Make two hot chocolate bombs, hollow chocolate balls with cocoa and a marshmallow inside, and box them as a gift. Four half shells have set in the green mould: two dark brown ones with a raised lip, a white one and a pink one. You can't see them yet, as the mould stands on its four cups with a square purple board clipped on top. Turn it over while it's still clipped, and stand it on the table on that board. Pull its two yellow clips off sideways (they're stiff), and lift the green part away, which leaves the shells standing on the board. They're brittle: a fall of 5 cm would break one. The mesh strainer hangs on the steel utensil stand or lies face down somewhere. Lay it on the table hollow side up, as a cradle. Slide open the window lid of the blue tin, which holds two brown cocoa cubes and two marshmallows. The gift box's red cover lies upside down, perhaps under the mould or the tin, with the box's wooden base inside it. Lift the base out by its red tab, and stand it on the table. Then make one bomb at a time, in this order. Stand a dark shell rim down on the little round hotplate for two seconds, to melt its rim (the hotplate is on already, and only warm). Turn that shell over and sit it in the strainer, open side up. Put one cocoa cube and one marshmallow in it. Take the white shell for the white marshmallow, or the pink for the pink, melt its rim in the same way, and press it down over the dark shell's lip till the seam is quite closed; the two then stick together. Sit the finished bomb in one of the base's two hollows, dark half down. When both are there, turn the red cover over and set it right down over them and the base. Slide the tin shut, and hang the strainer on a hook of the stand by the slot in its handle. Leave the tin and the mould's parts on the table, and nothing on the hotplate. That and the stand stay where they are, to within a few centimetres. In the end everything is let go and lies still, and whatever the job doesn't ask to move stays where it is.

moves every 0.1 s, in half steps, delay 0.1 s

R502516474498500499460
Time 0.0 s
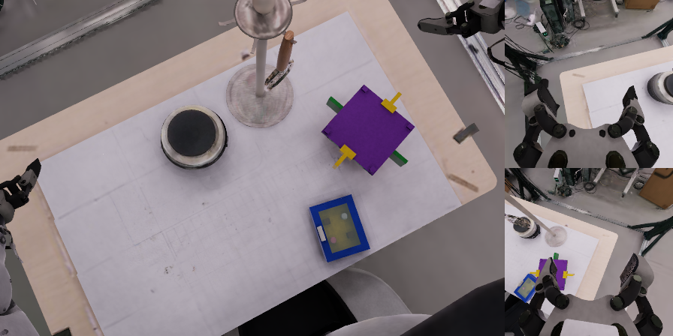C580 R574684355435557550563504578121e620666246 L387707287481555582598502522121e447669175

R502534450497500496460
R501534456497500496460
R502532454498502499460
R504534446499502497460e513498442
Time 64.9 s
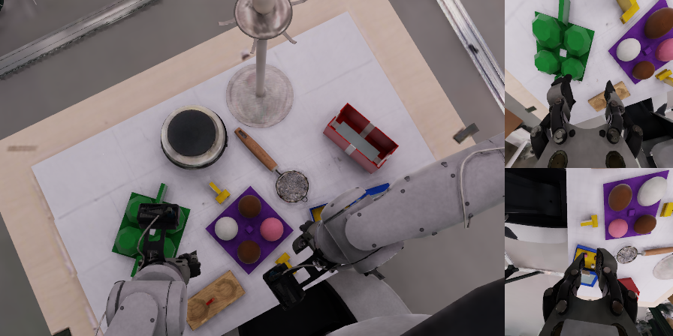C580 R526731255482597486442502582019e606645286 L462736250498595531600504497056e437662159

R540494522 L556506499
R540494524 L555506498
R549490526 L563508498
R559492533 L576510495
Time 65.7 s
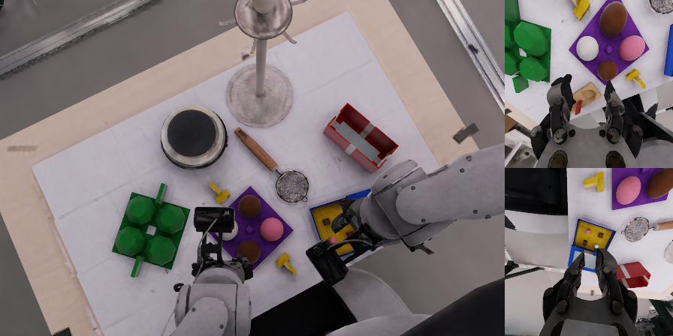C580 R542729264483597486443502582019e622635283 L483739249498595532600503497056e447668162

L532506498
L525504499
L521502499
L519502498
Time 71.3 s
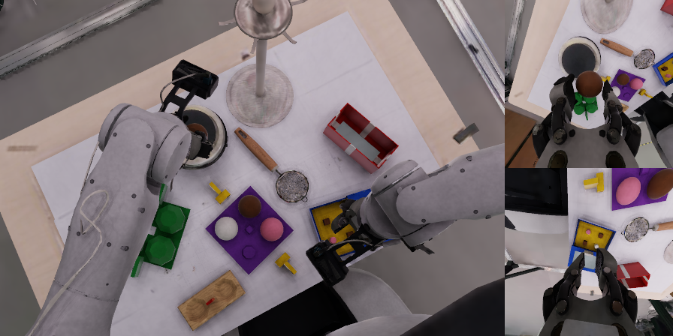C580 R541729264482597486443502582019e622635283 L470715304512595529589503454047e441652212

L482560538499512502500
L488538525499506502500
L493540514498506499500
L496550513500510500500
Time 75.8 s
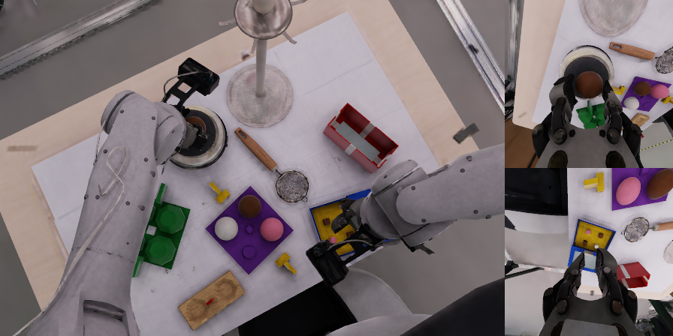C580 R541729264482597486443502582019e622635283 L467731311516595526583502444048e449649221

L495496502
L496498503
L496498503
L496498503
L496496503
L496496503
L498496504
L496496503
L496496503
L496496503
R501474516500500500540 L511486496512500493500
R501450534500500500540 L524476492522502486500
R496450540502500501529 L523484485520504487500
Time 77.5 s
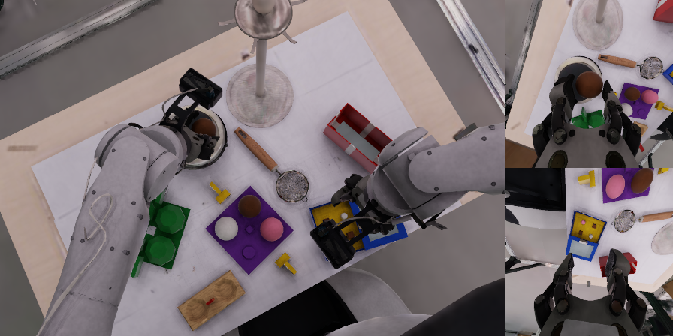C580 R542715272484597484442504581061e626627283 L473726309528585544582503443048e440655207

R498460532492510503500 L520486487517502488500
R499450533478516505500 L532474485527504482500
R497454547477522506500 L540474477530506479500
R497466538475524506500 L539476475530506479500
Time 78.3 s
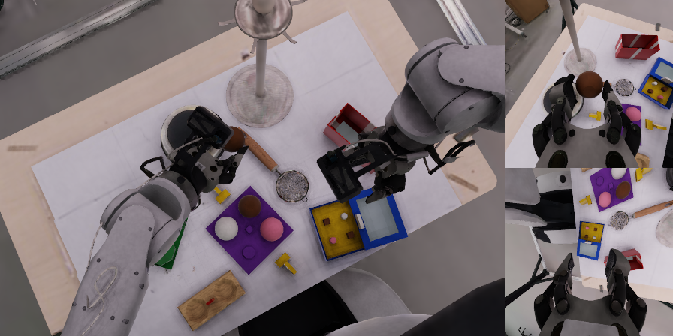C580 R542701281471586459461529587061e630620281 L488715302551551570579505439048e436661186

R496476531473524505500 L539478475530506479500
R495476529473522505500 L539480475528504478500
R495476529471522504500 L538480476528504478500
R491476527471522504500e492514503 L540478477530504479500
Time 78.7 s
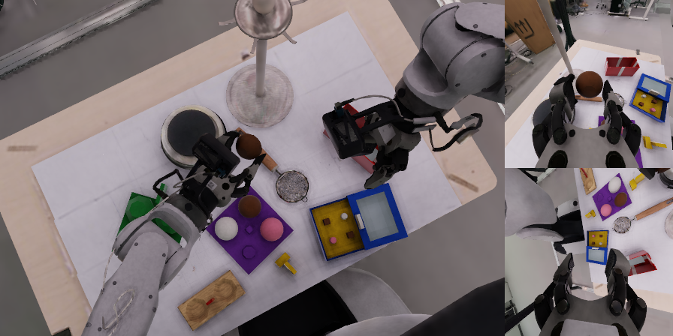C580 R541696286460575446474547584061e630620282 L496709298560524577578506438048e438664181

R489480526471522504500e491516505 L540476477529504481500
R486482524469522505500 L540476477528506480500
R486486524469520505500 L539472479528506478500e538518505
R484488523469520505500 L538472481530504479500e542518509
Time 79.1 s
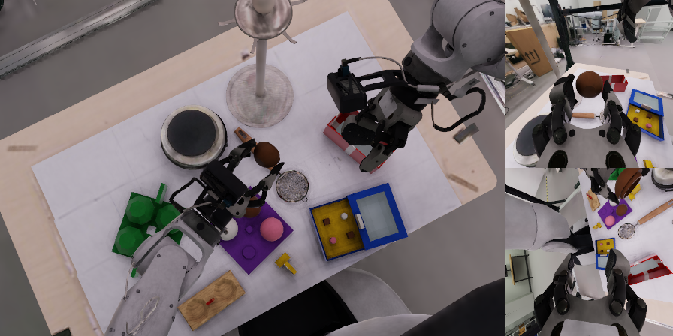C580 R539691290448560438484564575061e628622283 L504703293564497577577509436048e443666180

R482490523470522503500 L535468484530504479500
R479494521470522503500 L532466485530504479500
R475500519470520503500 L525460490528504480500
R472504515470520503500 L519456494524504483500
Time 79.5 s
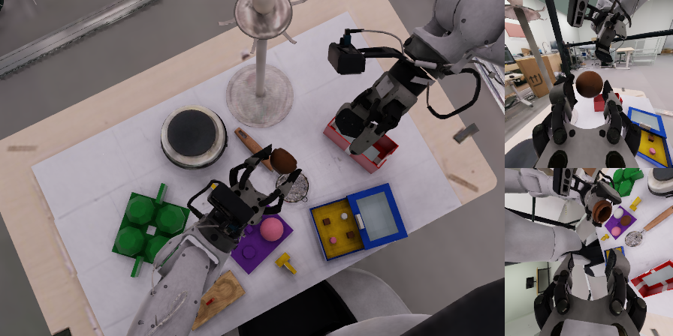C580 R535688294436543436492579561061e625625285 L510696290563469571576511436048e451669183

R471510510469520505500 L507472499515502492500
R471514508469520505500 L504492502
R471518504470520503500
R473518500470520503500e486538493
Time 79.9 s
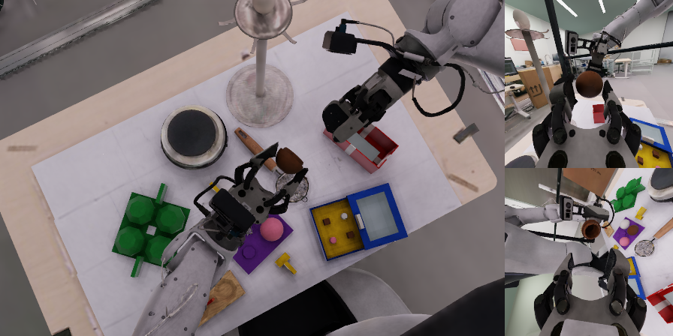C580 R529689297425526439497590543061e621629286 L512691289562460567576512436048e454670186

R484514497481512502500e493530492
R487512496483510503500
R482508500482512505500
R483512498483510503500
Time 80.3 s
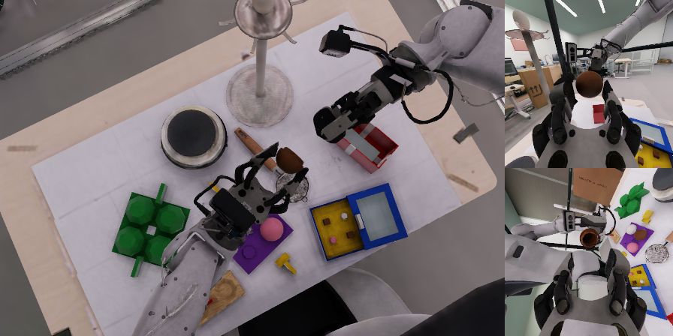C580 R525691296419516444498596529061e619634285 L512691289562460567576513436048e454670186

R486510497487508500500
R487506496487508500500
R486500493486510502500
R486500493483510503500
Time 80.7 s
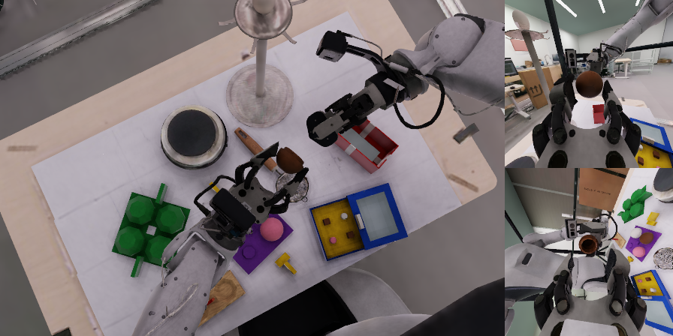C580 R522692296415509448499598520061e618637284 L512691289562460567576513436048e454670186

R490502493488508503500
R495504496496502500500
R500502496
R499500497e501510494
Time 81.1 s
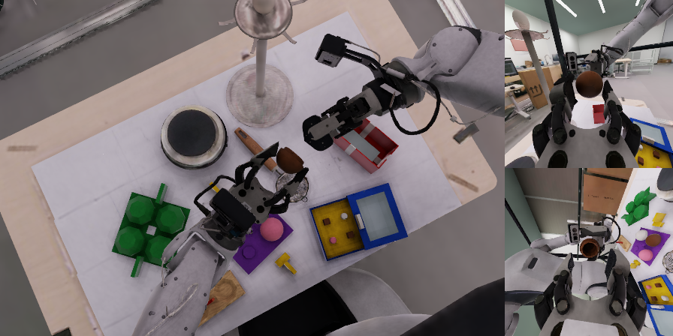C580 R520692295413505452498599513061e618638284 L512691289562460567576513436048e454670186

Re501510494
hold
hold
hold
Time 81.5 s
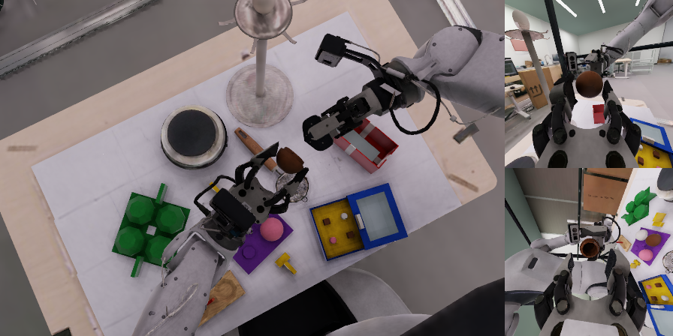C580 R520692295413505452498599513061e618639283 L512691289562460567576513436048e454670186

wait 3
R488502488
R480504477
R480502472
R485504475497500501500
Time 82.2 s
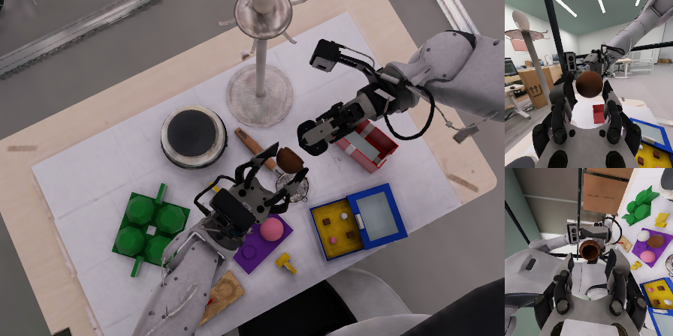C580 R518693292413505451498599514061e618639283 L512691289562460567576513436048e454670186

R490502484
R493504488
R490502488
R489502486e500512491
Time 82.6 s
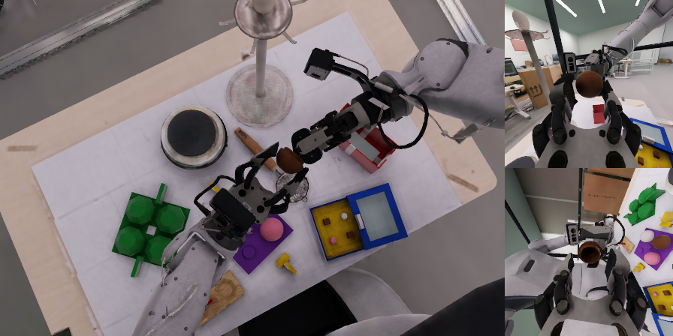C580 R516693289413504451498599513061e618640282 L512691289562460567576513436048e454670186

R491502487e500514491
R489500490
R492500494
R495498496499500502495
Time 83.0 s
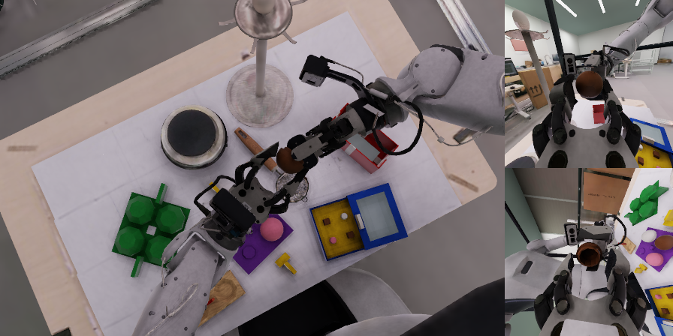C580 R514694287413504451498599513061e618642281 L512691289562460567576513436048e454670186

R498500499500500500495
R499500502500500500490
R499500502502500501490
R499498502502502501490
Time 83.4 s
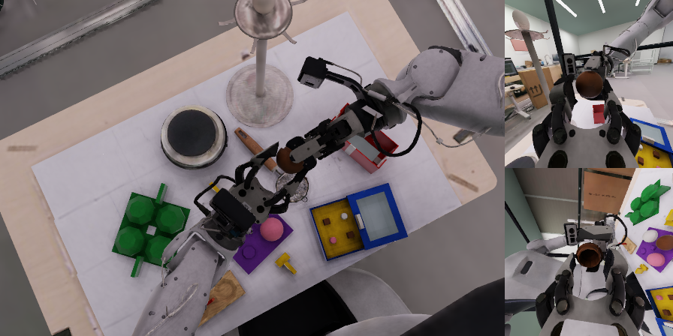C580 R514694286413504451498599513052e618642281 L512691289562460567576513436048e454670186

R499498502500502500490
R499500502500500500490
R499500502500500500495
R499500502500500500495
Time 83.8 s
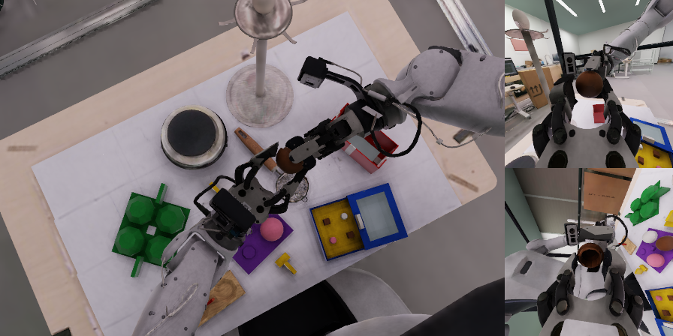C580 R513694287413504451498599513047e618642281 L512692289562460567576513437048e454670186

R499500502500500500495
R499500502500500500505
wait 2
L501500498500500500514
L501500498500500500512
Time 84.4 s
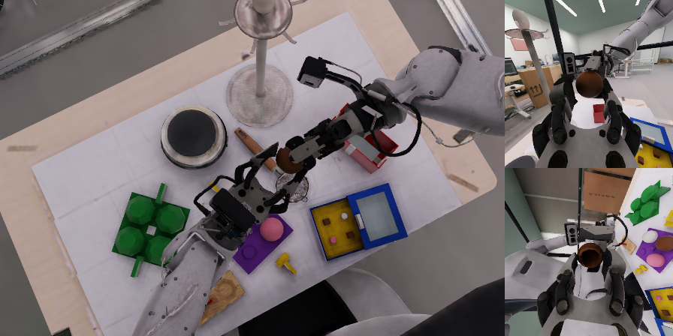C580 R513694287413504451497599513047e618642281 L512691289562460567576513437049e454670186

L500502500498500499508
L498506499
L498506499
L497506501
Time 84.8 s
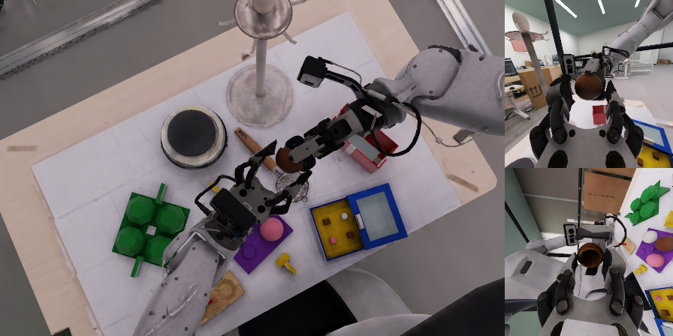C580 R513694287413504451498599513047e618642281 L512691289562459567576512436059e453670186

L477514480
L457522457
L460524463
L469524472485500513500
L469524472475500523500
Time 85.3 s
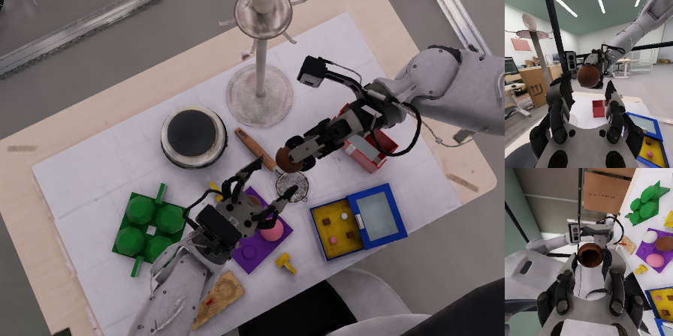C580 R513694287413504451498599513047e618642281 L507694283563462567576512436059e449669180

R503518499506508487500 L459532469472498526500
R505538498511514474500 L465534472472498524500
R512544495513514469500 L467538473472498524500
R509542495515512469500 L466538474471500524500
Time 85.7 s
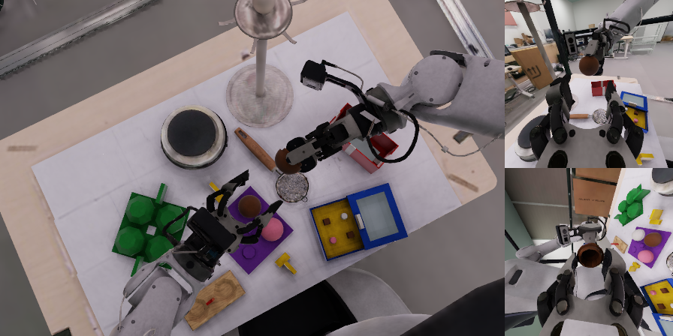C580 R514699287411518458511598518047e621639280 L500699278567488573574513434059e439664169

R507540495515512469500 L466540474470500525500
R507540495515514469500 L464540478472498526500
R507540495515514469500 L467540477472498524500
R507540495514512471500 L467542477472500524500
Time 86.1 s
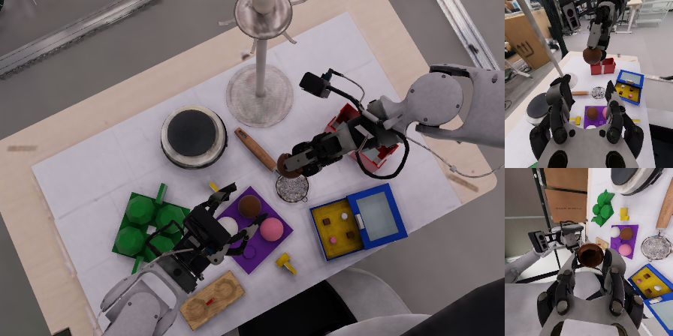C580 R515707287414540469533591525047e626635279 L495706274567512573572512432059e432659163

R507540495514512471500e507504490 L467542477472500526500
R505542494515514469500e504508493 L465540481472498526500
R504540491514514471500 L467538482472498524500e493490492
R503538488512512470500 L467540482472500524500e495494497
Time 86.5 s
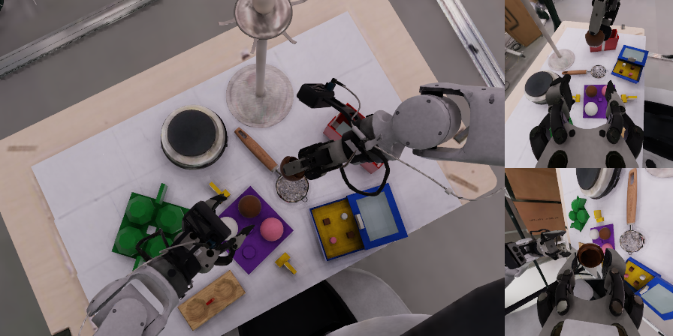C580 R517717287425564487559575529047e627635278 L489715269561542567570510429059e427655161

R502540487512512470500 L467542482472498524500
R498538490513512473500 L467540482472498524500
R498540490513512473500 L467540482472498524500
R499542488512512470500 L467540482472500526500
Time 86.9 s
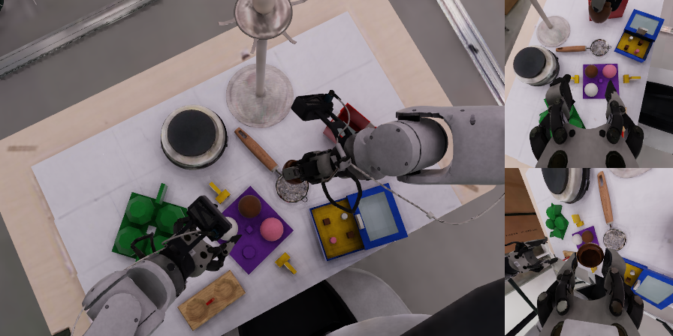C580 R519726287441581502578556528047e623639279 L483723265551565556569508428059e426654162

R498542486512512470500 L471538481472500524500
R495542487511512472500 L471536481472500524500
R496544485512512470500 L469540481472498524500
R497544488512512470500 L469540482472498524500
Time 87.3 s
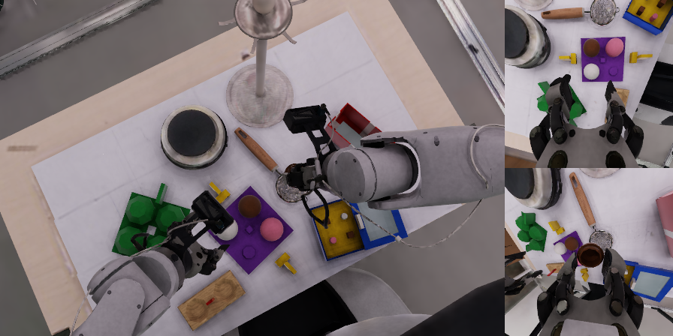C580 R521734287462591516591533524047e613646281 L477731261537583541568505427059e427655167

R493544488511512472500 L468542480472498524500
R496540503518510469500 L467540482472498524500
R493540510519508471500e381484538 L479524488482498514500
R490544506514506476500 L492508498496500505500
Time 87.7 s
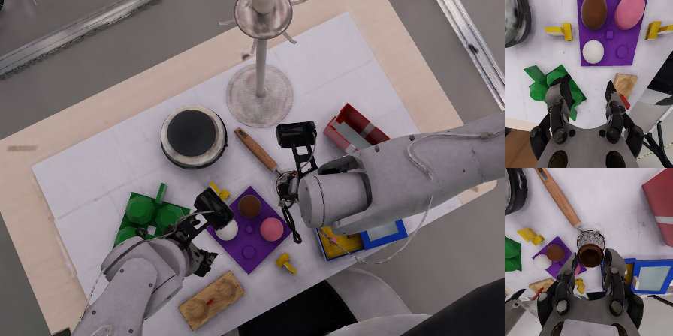C580 R522744284486595527598511515047e595646288 L472738257523594524567503426059e429657173

R491542500508502488500 L494504499
R493538496 L495506497
R501530494e468490507 L495504497
R502520496e465480512 L495504497
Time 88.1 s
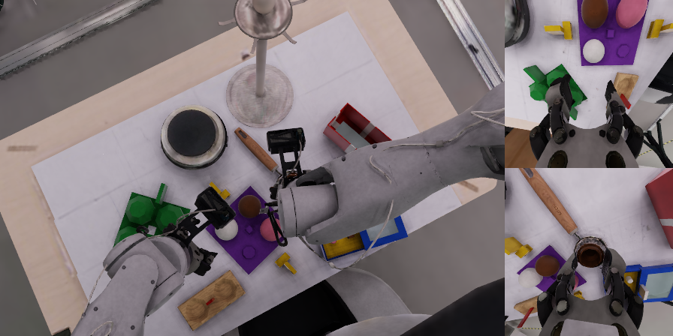C580 R521750285493594532599503513047e584648288 L472738258522595524567503426059e429658174

R497506505501498498514 L495504497
R498506504500500500508 L495504497
L495504497
L495504497
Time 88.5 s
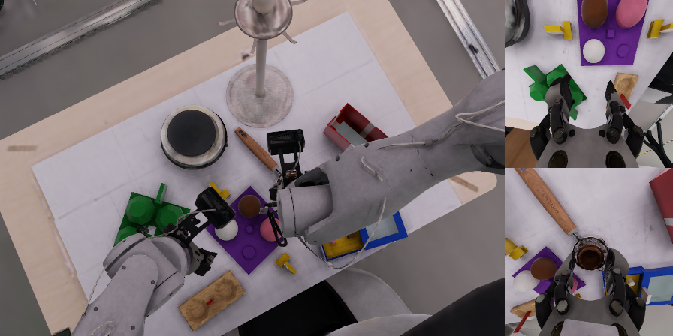C580 R521753285494595532599502513056e579645290 L471738258522595523567503426059e429658174

L496504498
L496502498
R500490496
R500478491
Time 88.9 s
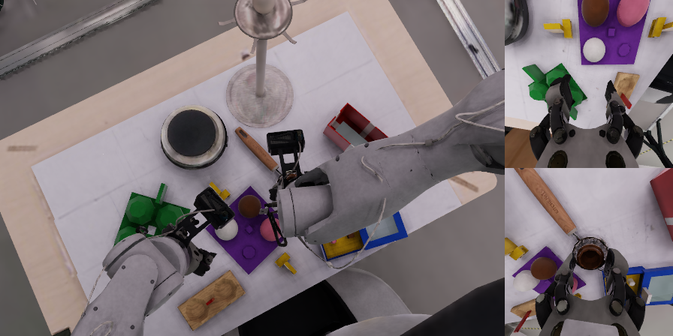C580 R521753285494595531599502513055e580645290 L471739257521595523567503426059e429657174

R501474494
R499476497e488470516
R501480498e478464518
R496480503
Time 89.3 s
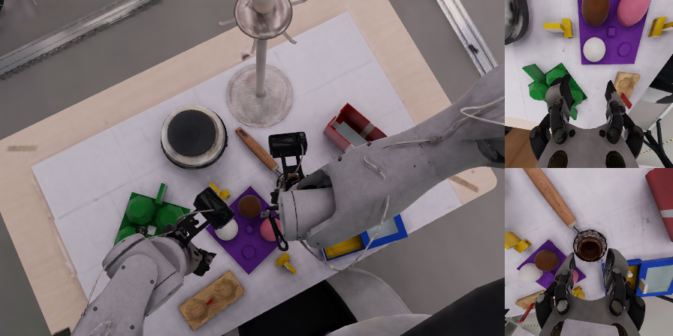C580 R521749282494595530599502512055e580643292 L471739257521595523567503426059e429657174

R497484501
R499484497
R501484498e478468514
R500490500e476470513
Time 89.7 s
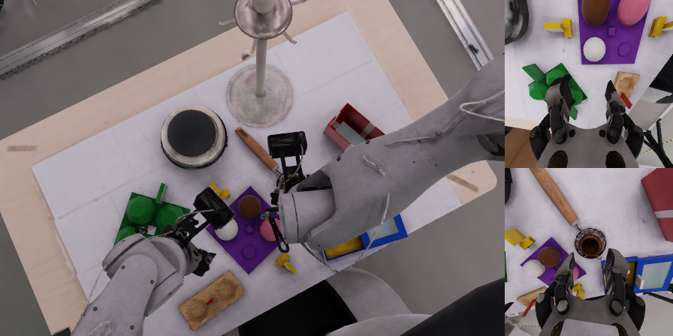C580 R521746282494595531599502513055e578639293 L471739257521595523567503426059e429657174

R496494507
R499498502
hold
hold
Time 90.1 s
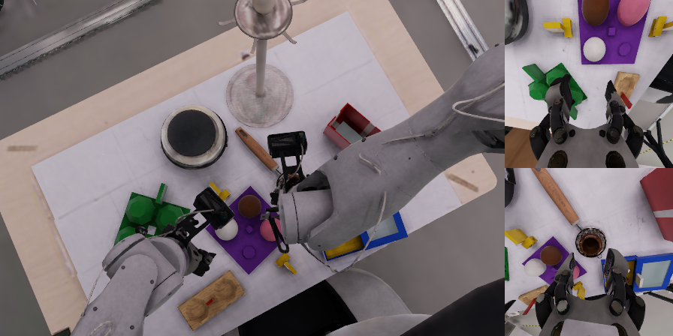C580 R521745282494595531599502513055e575636295 L471739257521595523567503426059e429657174

hold
R520496483498496499495
R540496464494490499495
R552496452492488498490
R551496454492490498490e510476512
R543496461494490499490e499474511
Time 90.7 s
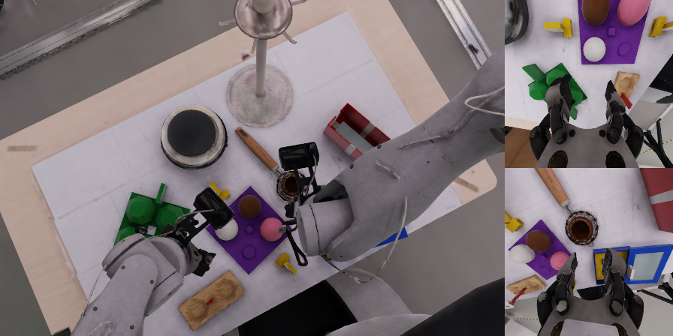C580 R528744275492596527598503519046e579634296 L471739257521595523567503426059e429657174

R525496481497492496490
R519496485498494499490
R520496481498496499490
R523498480496496498490e493486505
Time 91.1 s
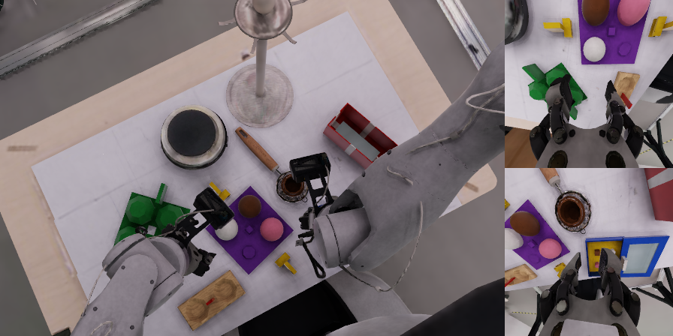C580 R534743270492597524597502524032e579631297 L471739257521595523567503426059e429657174

R517500484496496498492e487482505
R512498488498494499495
R511498487
R511498487
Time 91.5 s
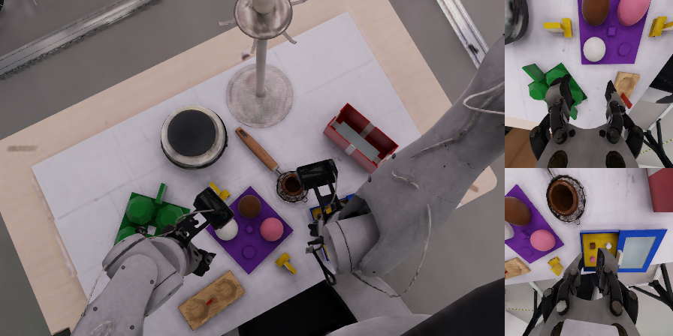C580 R537743267492597522596502527022e578629298 L471739257521595523567503426059e429657174

R512498490498498499500
R512500488e492490503
R508500493e489488504
hold
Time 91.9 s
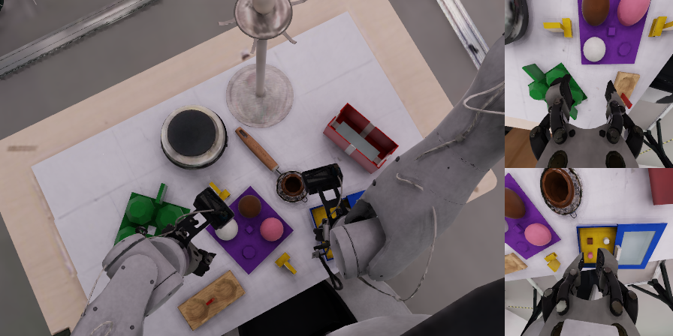C580 R540743265492597521596502527022e578629298 L471739257521595523567503426059e429657174

hold
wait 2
R498522504488498497500
R496544505477498493500
R494548517487500496500
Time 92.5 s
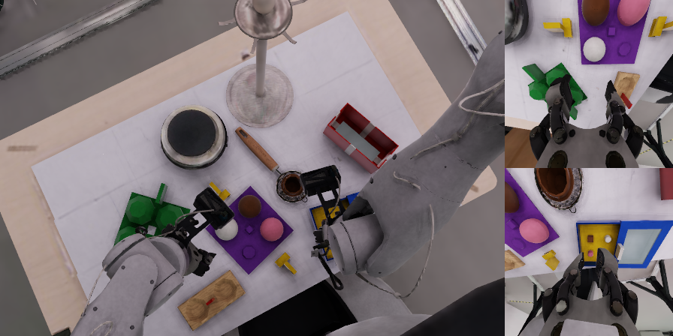C580 R540746263493599514596502529022e577628298 L471739257521595523567503426059e429657174

R495544515
R501536503
R503528499
R501514498500498500495
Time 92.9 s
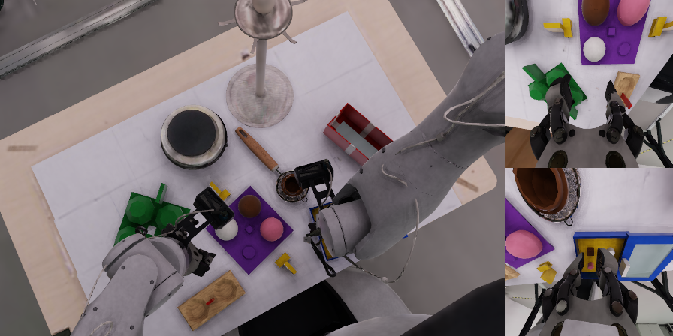C580 R539753266494599511596502528022e574631297 L471739257521595523567503426059e429657174

R502506496500500500495
R501502498500500500492
R501502498500500500492
R501500498500500500493
